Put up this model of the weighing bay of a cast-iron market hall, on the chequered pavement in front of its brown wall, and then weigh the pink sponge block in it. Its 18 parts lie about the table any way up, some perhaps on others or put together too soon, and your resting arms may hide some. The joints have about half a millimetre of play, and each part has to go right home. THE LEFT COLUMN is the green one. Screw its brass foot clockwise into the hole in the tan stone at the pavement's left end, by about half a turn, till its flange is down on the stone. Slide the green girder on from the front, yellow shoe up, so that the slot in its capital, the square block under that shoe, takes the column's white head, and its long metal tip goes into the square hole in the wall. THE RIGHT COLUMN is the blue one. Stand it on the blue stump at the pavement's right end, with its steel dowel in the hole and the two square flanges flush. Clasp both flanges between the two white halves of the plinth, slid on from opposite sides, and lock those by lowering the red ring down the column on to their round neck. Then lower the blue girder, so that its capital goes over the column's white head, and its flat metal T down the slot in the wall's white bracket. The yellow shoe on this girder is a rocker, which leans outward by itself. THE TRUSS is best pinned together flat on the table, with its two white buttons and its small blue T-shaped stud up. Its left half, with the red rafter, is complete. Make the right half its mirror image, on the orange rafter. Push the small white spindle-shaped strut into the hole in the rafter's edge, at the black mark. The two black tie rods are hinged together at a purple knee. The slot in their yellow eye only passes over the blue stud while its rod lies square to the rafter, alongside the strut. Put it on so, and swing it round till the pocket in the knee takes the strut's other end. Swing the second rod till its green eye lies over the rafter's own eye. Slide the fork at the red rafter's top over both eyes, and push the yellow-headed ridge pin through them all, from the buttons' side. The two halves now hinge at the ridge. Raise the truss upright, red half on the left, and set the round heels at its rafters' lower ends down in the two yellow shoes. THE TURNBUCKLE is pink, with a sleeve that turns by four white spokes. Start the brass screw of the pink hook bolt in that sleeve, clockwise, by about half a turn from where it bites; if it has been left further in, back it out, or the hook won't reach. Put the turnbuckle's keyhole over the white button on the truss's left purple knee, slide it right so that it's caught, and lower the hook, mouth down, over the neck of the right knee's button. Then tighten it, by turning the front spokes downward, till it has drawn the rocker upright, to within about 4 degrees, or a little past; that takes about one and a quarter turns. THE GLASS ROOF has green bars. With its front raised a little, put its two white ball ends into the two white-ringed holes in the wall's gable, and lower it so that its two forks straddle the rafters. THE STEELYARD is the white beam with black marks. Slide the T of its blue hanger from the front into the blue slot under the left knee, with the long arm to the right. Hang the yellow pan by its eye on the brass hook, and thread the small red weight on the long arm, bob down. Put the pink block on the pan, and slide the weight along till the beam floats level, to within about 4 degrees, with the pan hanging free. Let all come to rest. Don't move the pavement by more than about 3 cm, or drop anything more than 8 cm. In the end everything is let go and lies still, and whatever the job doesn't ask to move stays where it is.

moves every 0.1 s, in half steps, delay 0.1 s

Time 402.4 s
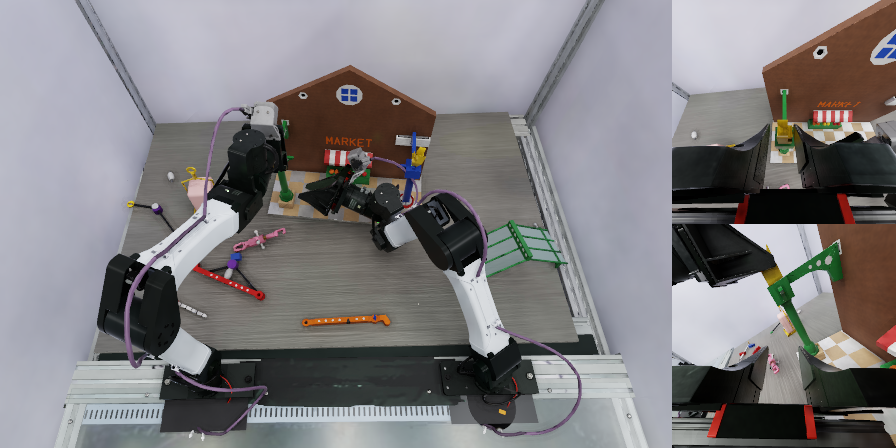C560 R474707396411475538522549584046 L461678412511523597599499489034

L504520492494502502500
L504518494
L504516494
L504516494
L504516494
L504514494
L504514494
L504514494
L504514494
L504514494
L503514495
L501512496
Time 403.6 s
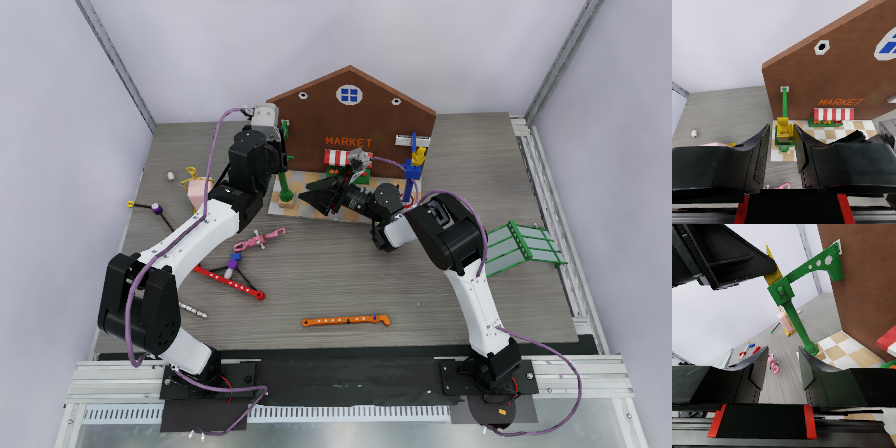C560 R474707396411475538522549584046 L461680411511524596599500489034

L501508496
hold
hold
hold
hold
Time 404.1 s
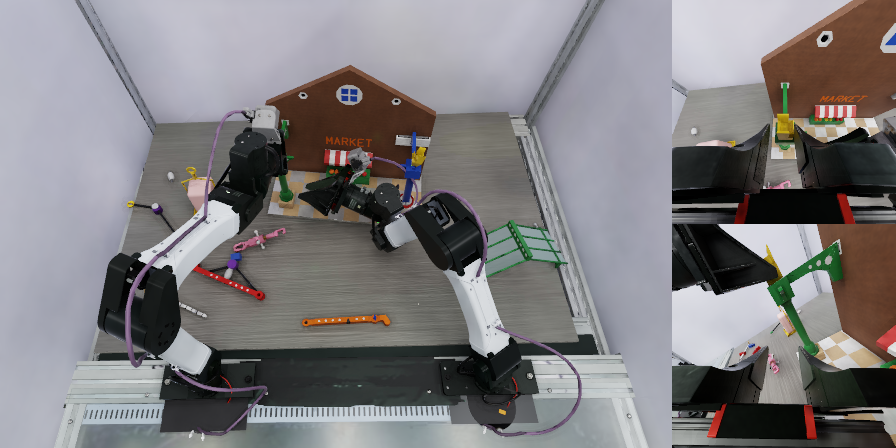C560 R474707396411475538522549584046 L461682411511526596599500489034

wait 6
L499492484
L497490470
L495484459
L497482465
L497480470
L494482475
